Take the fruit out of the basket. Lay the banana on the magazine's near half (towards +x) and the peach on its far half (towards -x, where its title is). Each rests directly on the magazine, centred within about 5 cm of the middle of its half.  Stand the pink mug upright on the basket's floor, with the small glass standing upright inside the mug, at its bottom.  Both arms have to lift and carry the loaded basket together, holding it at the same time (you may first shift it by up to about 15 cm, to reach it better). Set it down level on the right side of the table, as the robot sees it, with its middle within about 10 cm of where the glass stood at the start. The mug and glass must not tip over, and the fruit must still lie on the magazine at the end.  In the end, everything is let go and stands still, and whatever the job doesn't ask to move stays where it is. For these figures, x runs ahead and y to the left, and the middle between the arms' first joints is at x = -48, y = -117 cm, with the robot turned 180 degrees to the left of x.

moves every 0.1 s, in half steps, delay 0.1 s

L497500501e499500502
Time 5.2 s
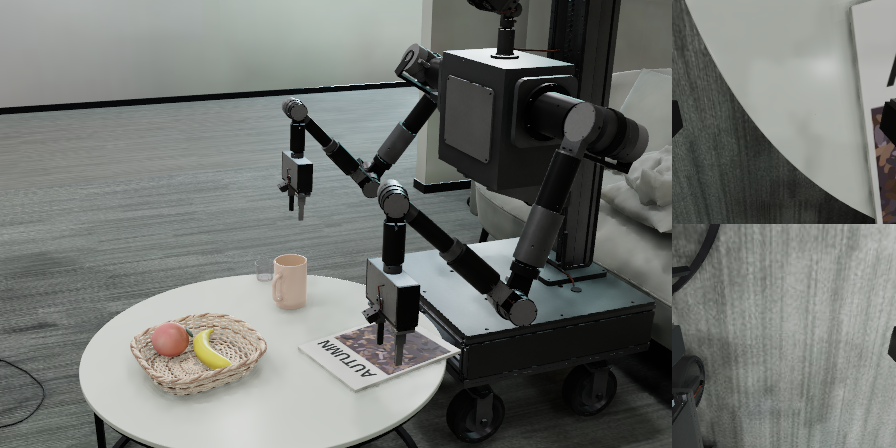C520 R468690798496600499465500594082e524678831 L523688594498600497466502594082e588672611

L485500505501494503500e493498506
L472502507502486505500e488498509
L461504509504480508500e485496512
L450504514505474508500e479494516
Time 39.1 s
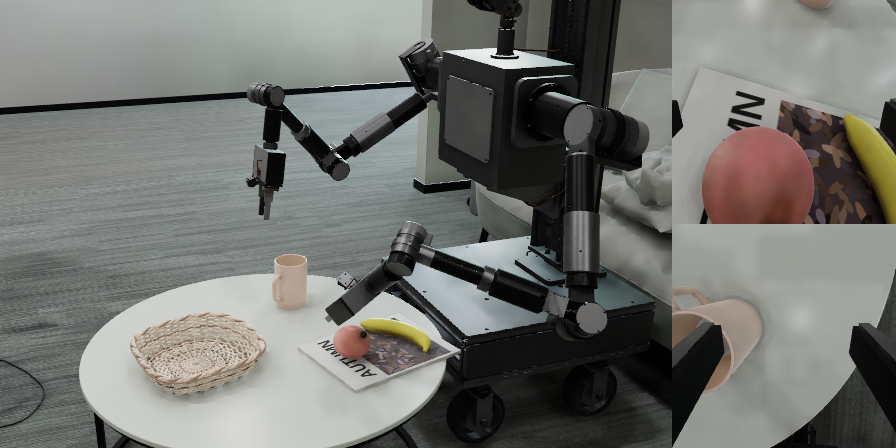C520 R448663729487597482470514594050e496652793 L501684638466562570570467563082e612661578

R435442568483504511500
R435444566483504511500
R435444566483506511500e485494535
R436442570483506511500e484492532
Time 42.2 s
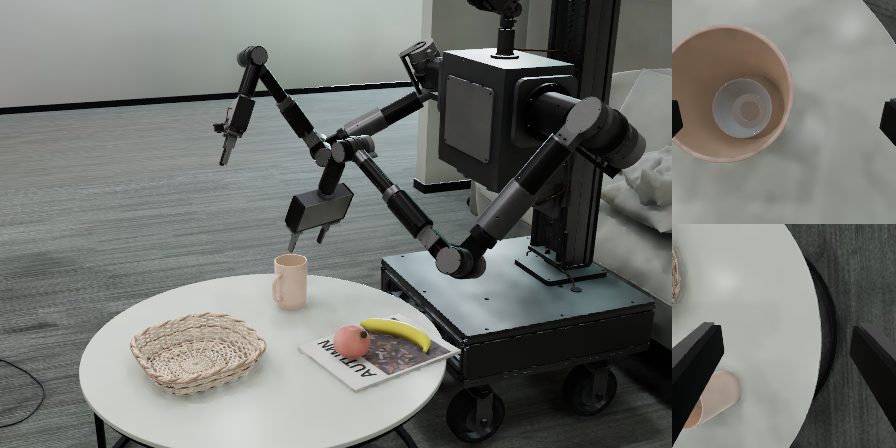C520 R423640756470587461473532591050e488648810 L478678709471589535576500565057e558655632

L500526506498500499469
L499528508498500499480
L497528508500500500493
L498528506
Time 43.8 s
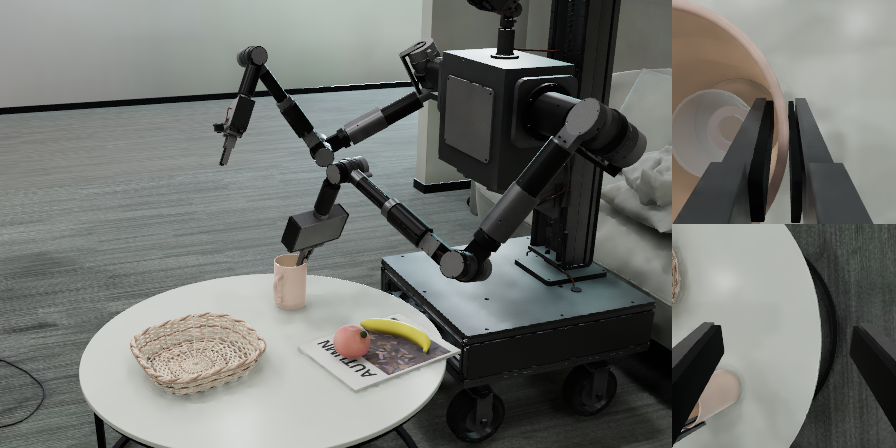C520 R423640756470587461473532591050e488648810 L475692713470589534576501565005e561658635

L500500500500500500495
L500474500
L500448500
L487434489
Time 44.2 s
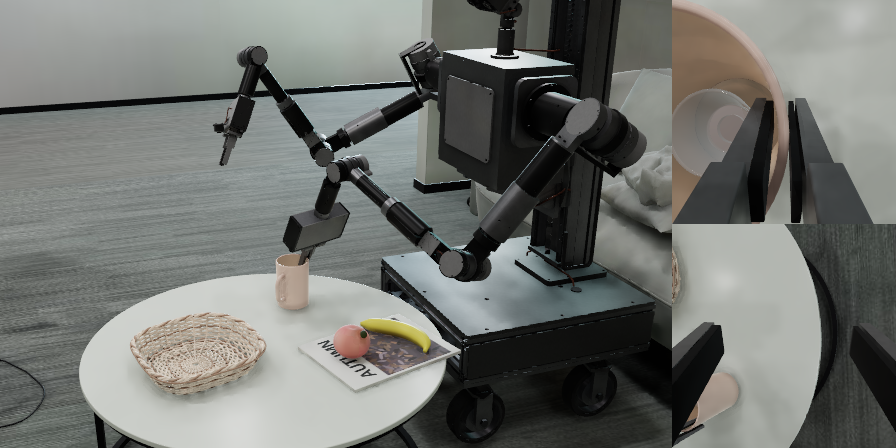C520 R423640756470587461473532591050e488648810 L477688713472590534576499565005e559656635

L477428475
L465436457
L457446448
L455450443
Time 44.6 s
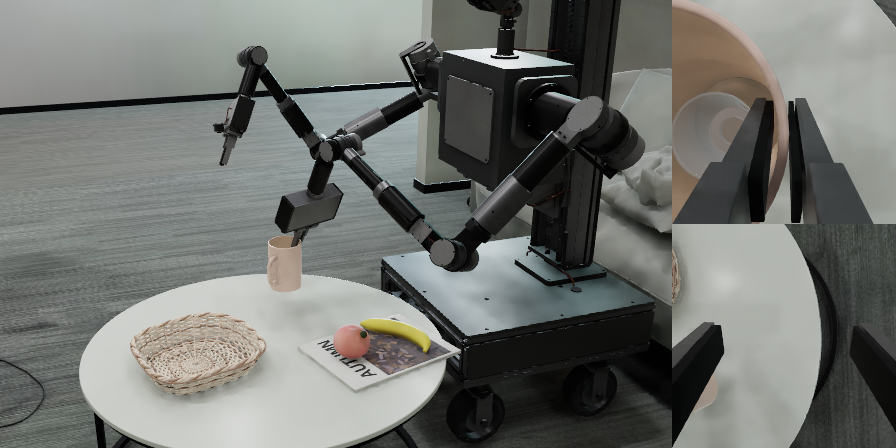C520 R423640756470587461473532591050e488648810 L470675706472590534576499565005e554649632

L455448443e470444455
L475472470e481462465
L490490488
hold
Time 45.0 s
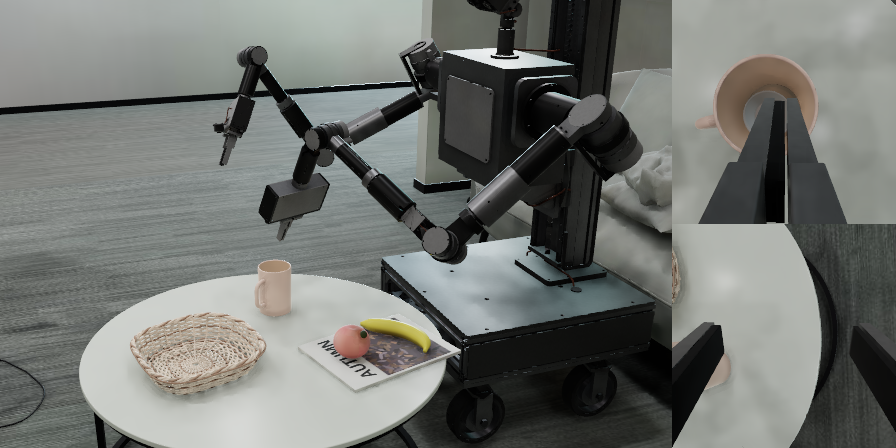C520 R423640756470587461473532591050e488648810 L464668698471589534576500565000e550642626

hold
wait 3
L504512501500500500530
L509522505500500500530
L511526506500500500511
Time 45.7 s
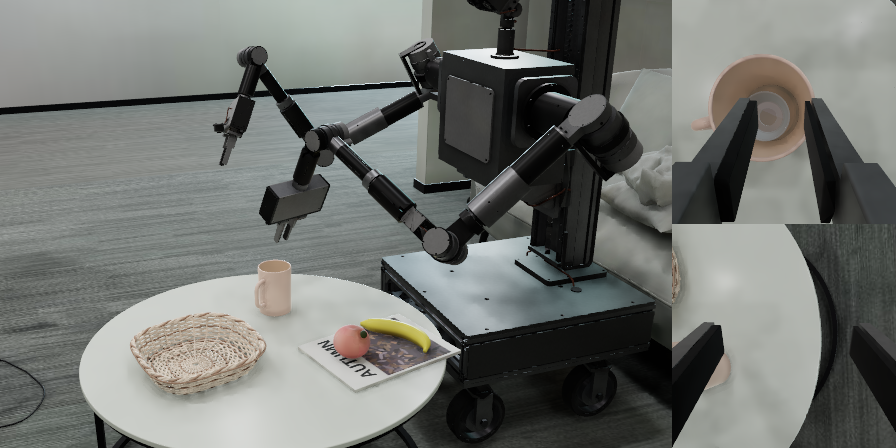C520 R423640756470587461473532591050e488648810 L465670699471589534576500565030e550643626

L511526504
L511528504e509510486
L511528504e509508488
L510526502
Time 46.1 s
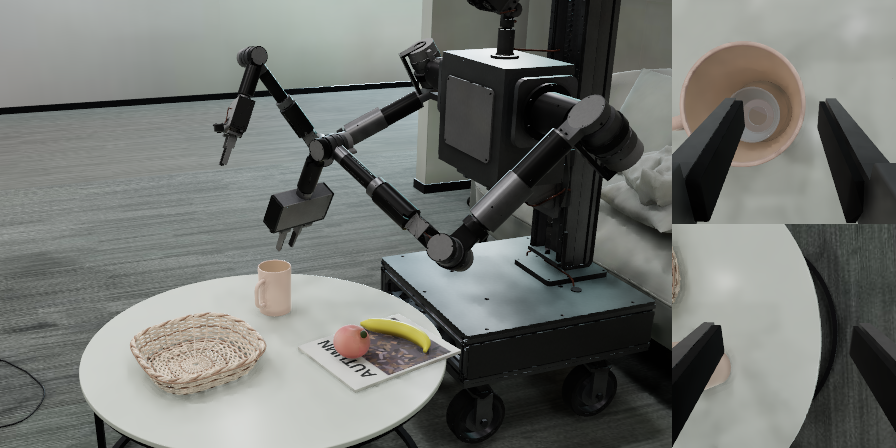C520 R423640756470587461473532591050e488648810 L467676700471589534576500565030e553646625

L509524503
L506524507
L501526509
L499528508
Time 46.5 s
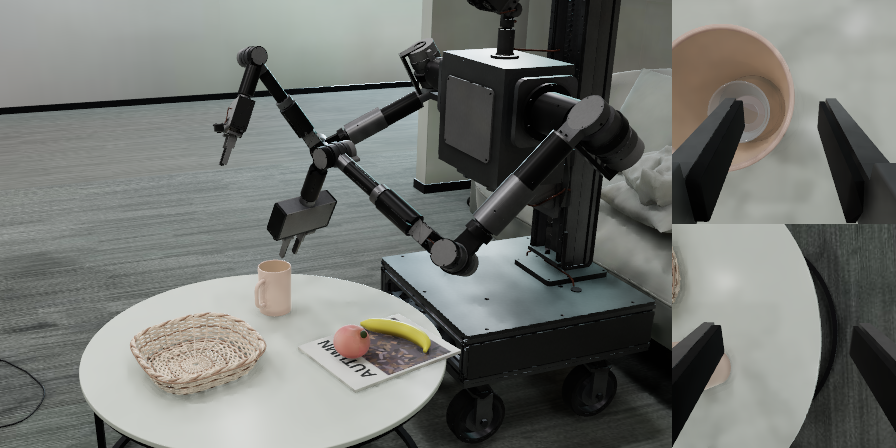C520 R423640756470587461473532591050e488648810 L468681701471589534576500565030e554649625

L499528508
L499528508
L501526509
L498526510
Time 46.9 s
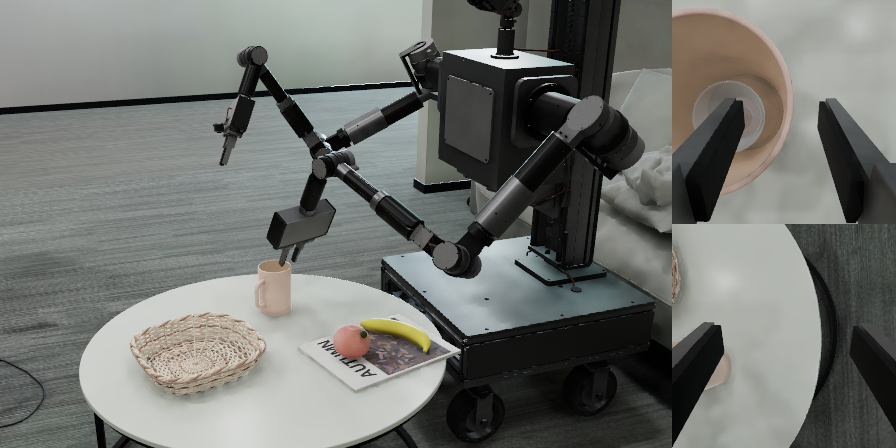C520 R423640756470587461473532591050e488648810 L468687703471589534576500565030e556651627

L494526511
L493524508e506512519
L496516505e506510517
L498510506
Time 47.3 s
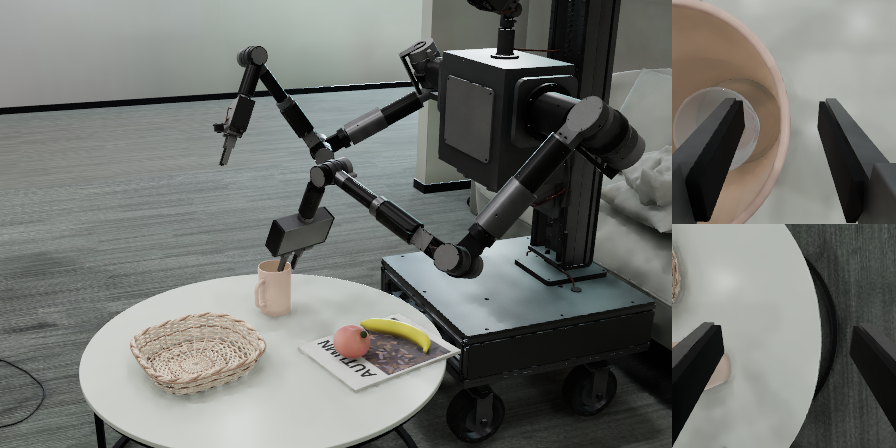C520 R423640756470587461473532591050e488648810 L467692705471589534576500565030e556652629

L497508503
L497508503
L499504502501500498470
L500502500500500500470
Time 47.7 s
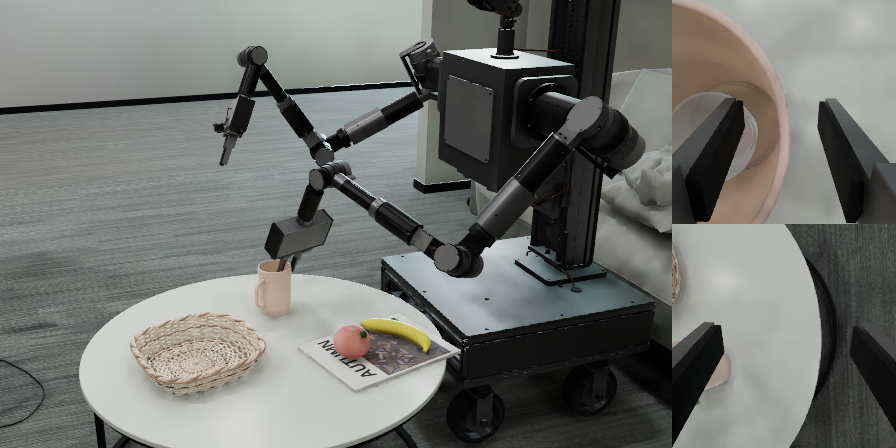C520 R423640756470587461473532591050e488648810 L466693705471589534576500565006e557653630

L500498500502500501494
L500500500500500500494
L500500500500500500494
L500476500
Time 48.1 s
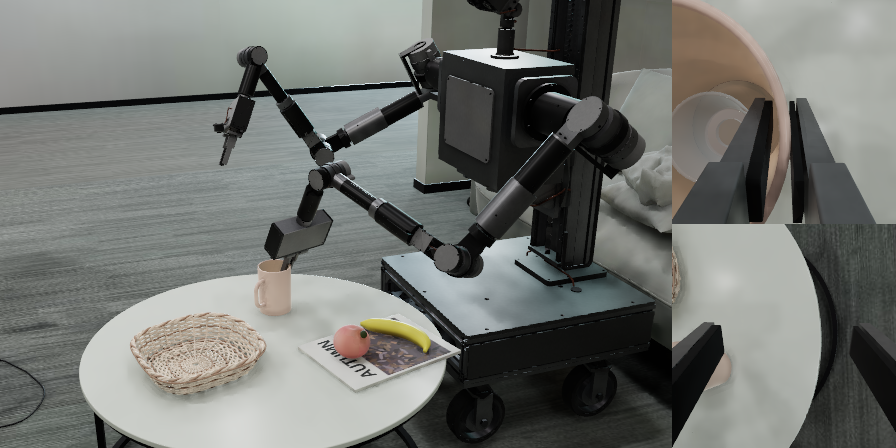C520 R423640756470587461473532591050e488648810 L466693705471589534576500565006e556652630

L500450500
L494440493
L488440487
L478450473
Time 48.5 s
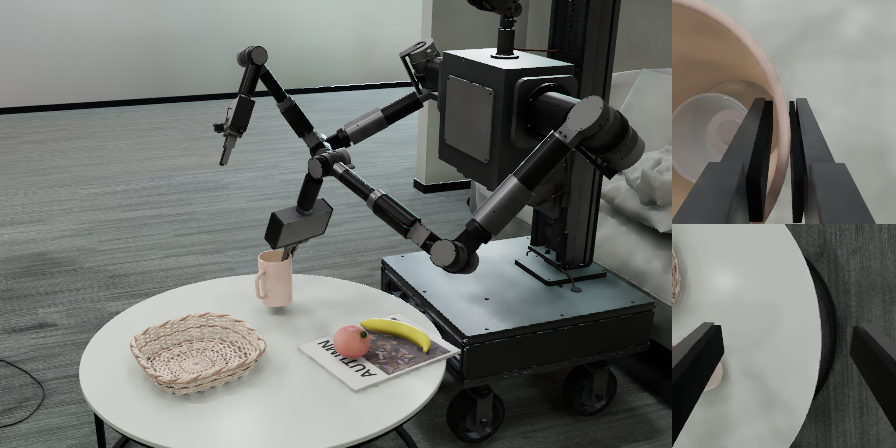C520 R423640756470587461473532591050e488648810 L466683704472590534576499565006e554649629

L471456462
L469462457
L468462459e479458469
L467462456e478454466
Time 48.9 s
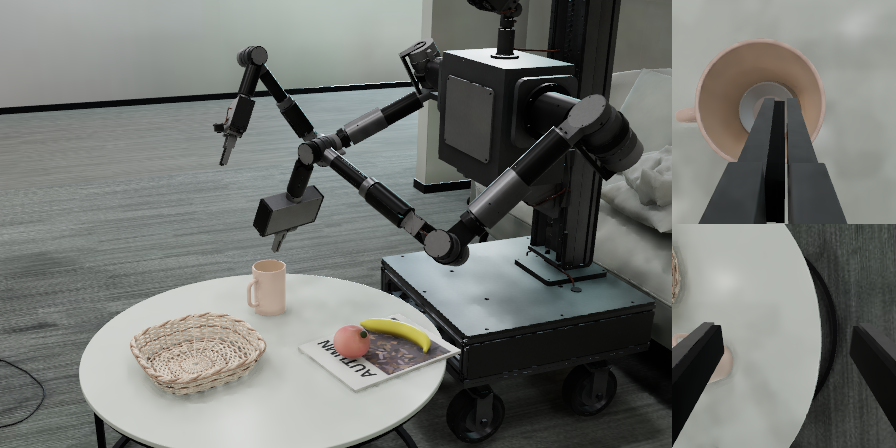C520 R423640756470587461473532591050e488648810 L459674696472589535576499565000e550643626

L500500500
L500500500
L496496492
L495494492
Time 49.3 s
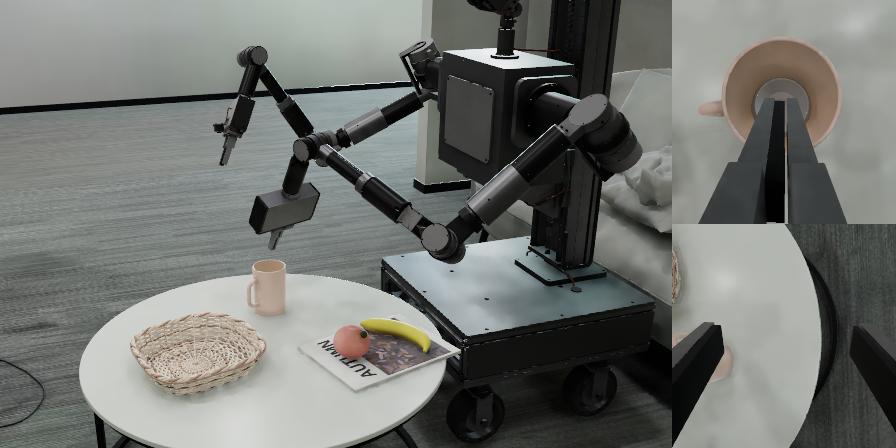C520 R423640756470587461473532591050e488648810 L457671693470589535576500565000e549640623

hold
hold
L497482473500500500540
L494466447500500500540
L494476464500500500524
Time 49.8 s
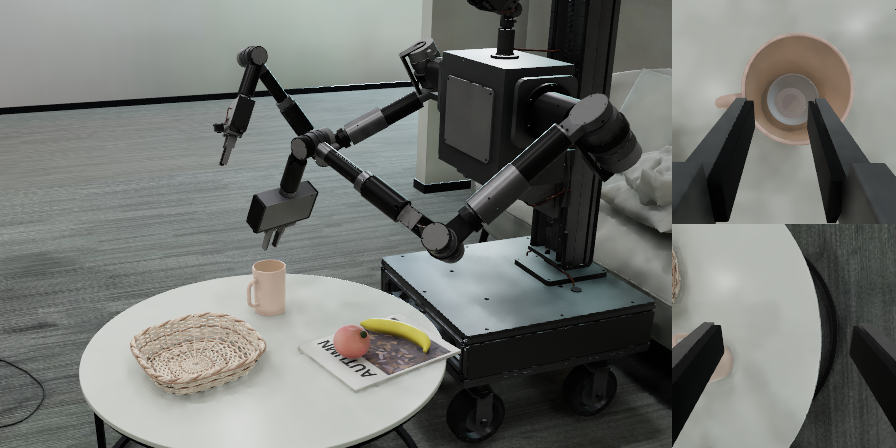C520 R423640756470587461473532591050e488648810 L457669688471589535576499565040e548638621

L497492490500500500505
hold
hold
hold
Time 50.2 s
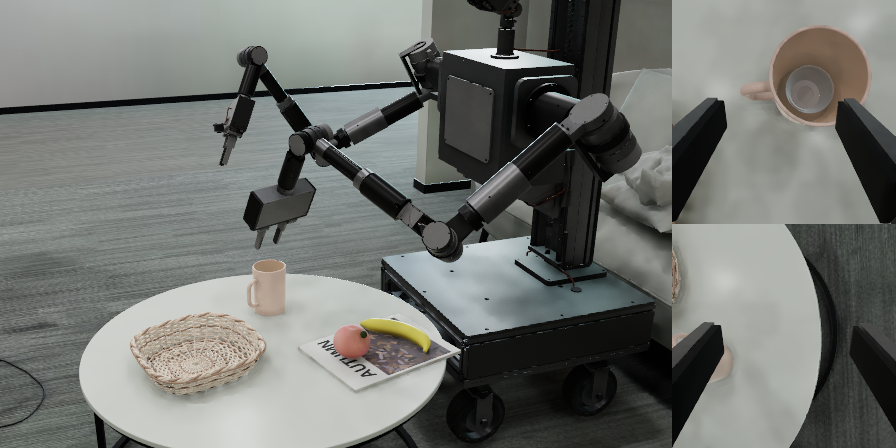C520 R423640756470587461473532591050e488648810 L456667687471589535576499565045e550639618

L495516479496500505500e508510490
L488554423483502513500e531534469
L489596362466504522500e558560447
L500614332456506527500e580574433
L517610332453510523500e589570432
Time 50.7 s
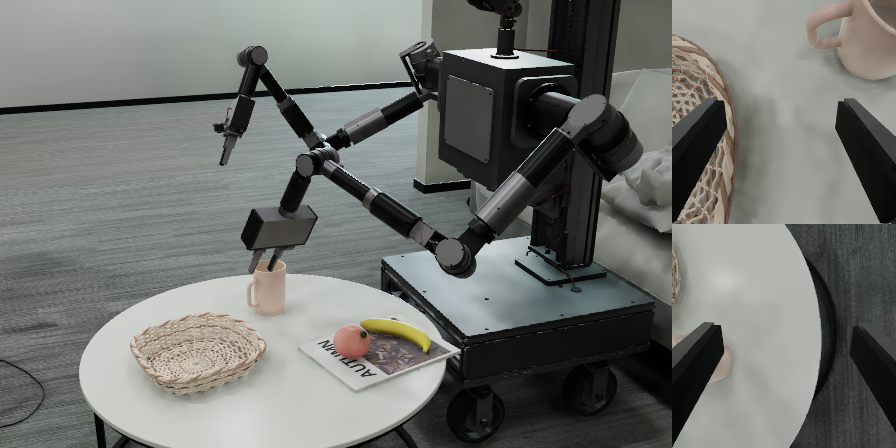C520 R423640756470587461473532591050e488648810 L454684661458589516576526560045e558646610

L528590359458512516500e581554442
L523554413473508509500e554532464
L511522464490502503500e523512485
L504506495
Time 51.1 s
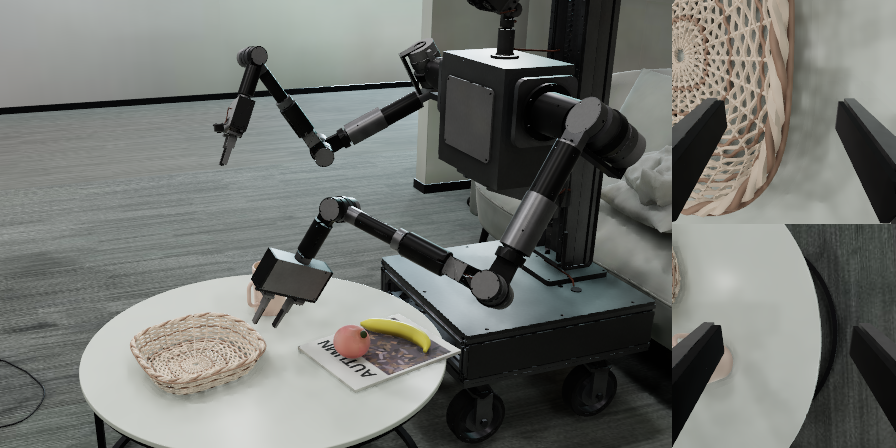C520 R423640756470587461473532591050e488648810 L459697641451587500577543548045e571655601

hold
hold
hold
L496510501500500500491
L489522500500500500491
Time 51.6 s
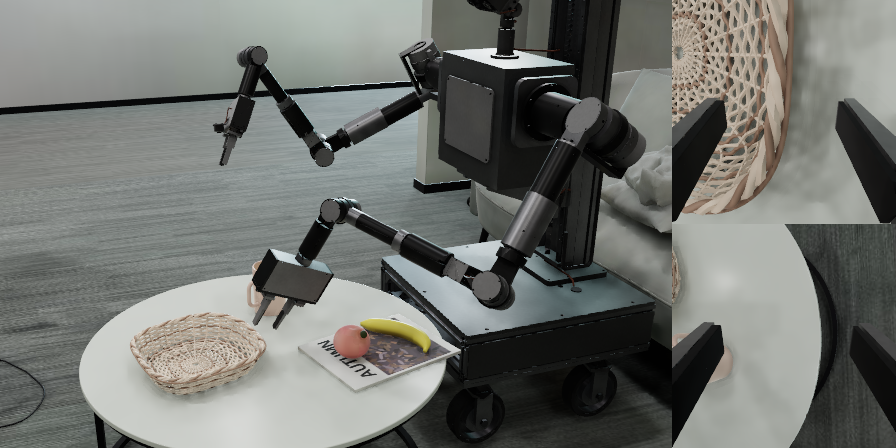C520 R423640756470587461473532591050e488648810 L458697641451587500576543548039e571656601

L489526502
L490526503
L489526502
L491522501e499510519
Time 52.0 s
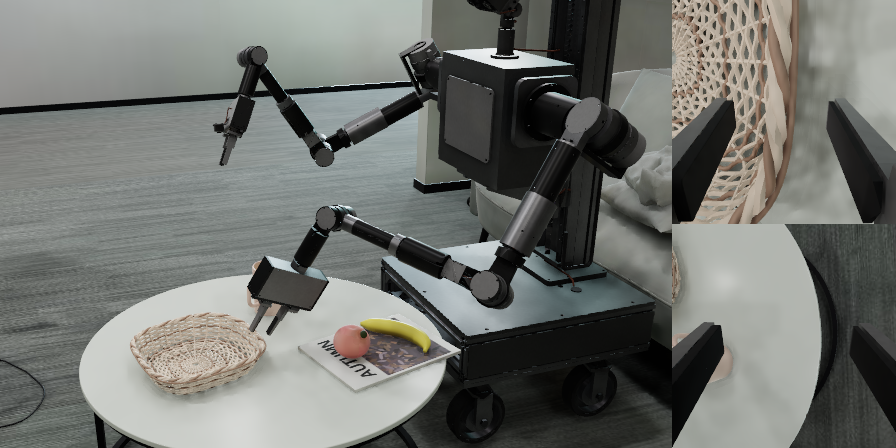C520 R423640756470587461473532591050e488648810 L455702641450587500576544548037e571656603

L491520501e499512521
L489524502
L491520501
L496512501
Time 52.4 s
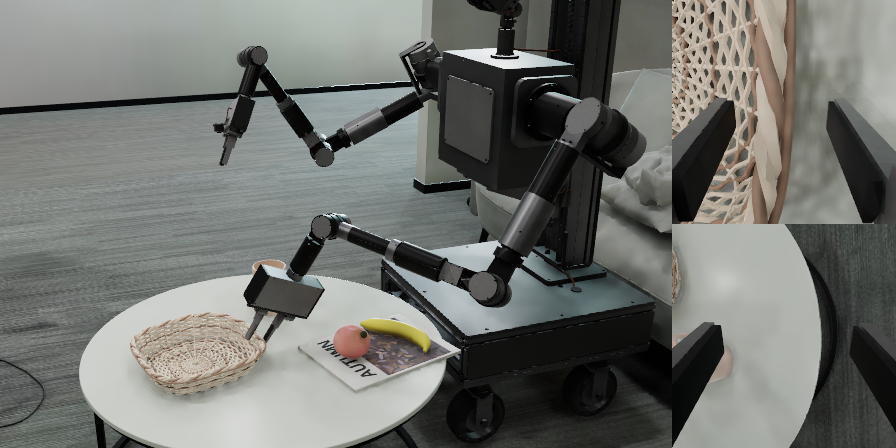C520 R423640756470587461473532591050e488648810 L453706641451587500576544548037e570658606

L496508499
L496508501
L496508501
L498504499498500499463
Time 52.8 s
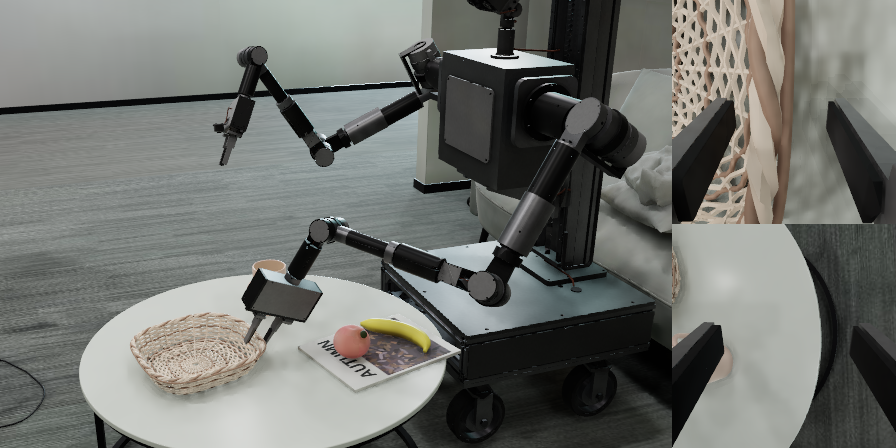C520 R423640756470587461473532591050e488648810 L452708641451587500576543548037e570658606

L501502498498500499463
L500500500500500500489
L502500501500500500494
L500502500500500500494
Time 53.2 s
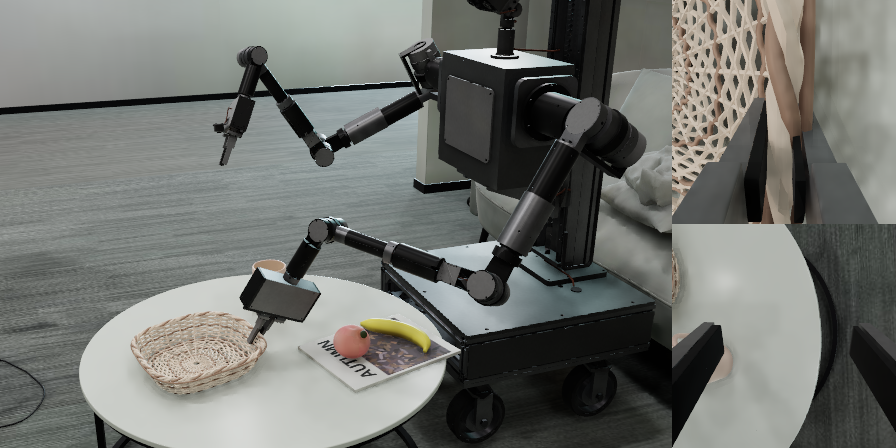C520 R423640756470587461473532591050e488648810 L451707641449586499576545547007e570657607

L499502502501500498494
L512500502
L523500502
L526504503
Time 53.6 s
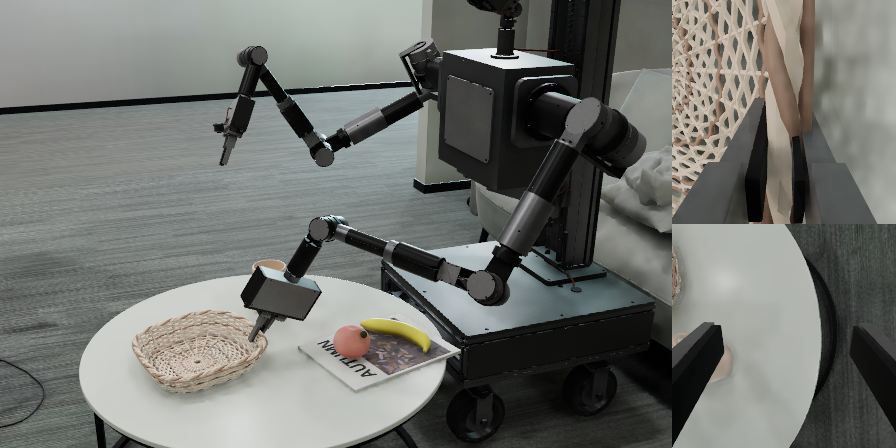C520 R423640756470587461473532591050e488648810 L453706642450586500577545546006e571658607

L526504503e523520500
L527504501e523520500
L526504503
L526504503
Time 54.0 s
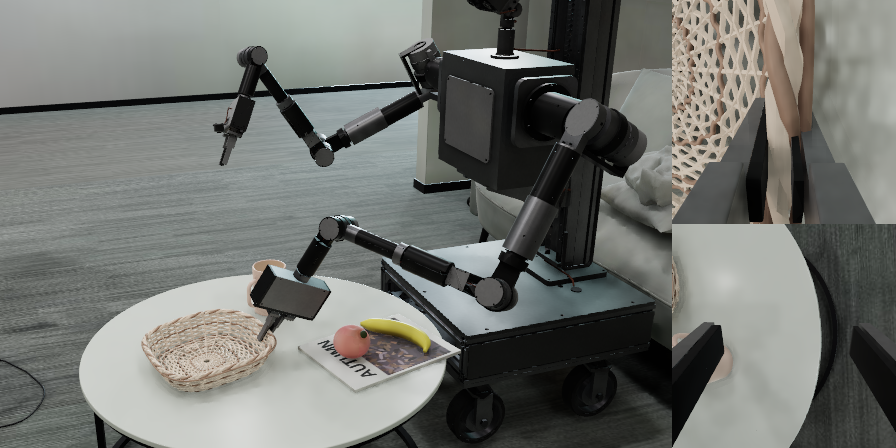C520 R423640756470587461473532591050e488648810 L458706642449586500577545545006e575661606

L526504503
L527504501
L529504502
L529504502
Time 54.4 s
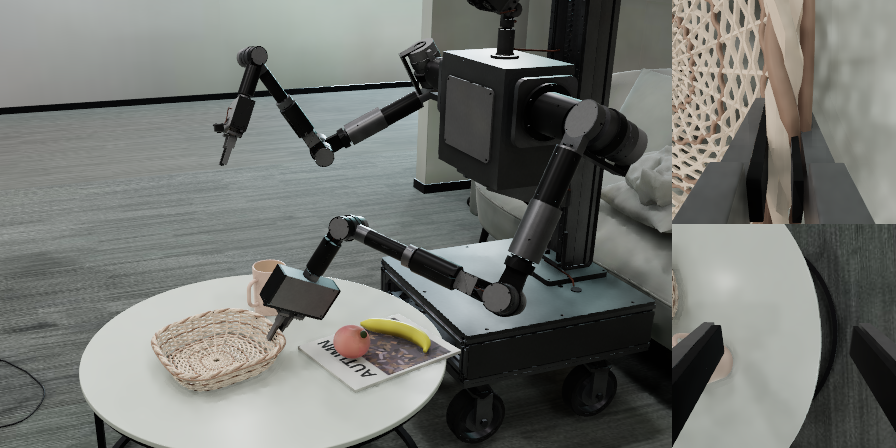C520 R423640756470587461473532591050e488648810 L463706643449586500577545545006e578663604

L526504503
L526504503
L526504503e525518503
L526504503e524518504
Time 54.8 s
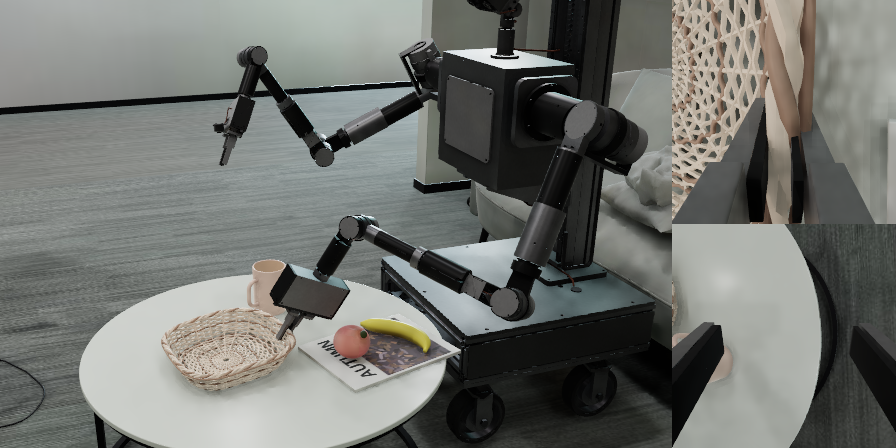C520 R423640756470587461473532591050e488648810 L468706643449586500577545545006e582665603

L526504503
L529504502
L529504502
L516504502502498501525
